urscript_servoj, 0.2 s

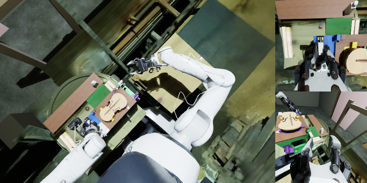R joints -88 -15 75 -94 -55 -43 -28, 420 -284 293, 50 85 -18, 86 -47 18, 50. L joints -38 -68 55 -128 -91 38 34, 378 138 230, 54 -1 -84, -1 -100 1, 18. Camera 231 -151 1132, 7 -8 -99, -73 -68 0
servoj([-1.5330, -0.2669, 1.3039, -1.6322, -0.9625, -0.7575, -0.4894]) # right
rq_move(149) # right
servoj([-0.6705, -1.1944, 0.9665, -2.2381, -1.5827, 0.6620, 0.5912]) # left
rq_move(217) # left

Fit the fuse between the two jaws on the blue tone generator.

servoj([-0.6709, -1.1961, 0.9690, -2.2381, -1.5821, 0.6583, 0.5925]) # left
rq_move(255) # left
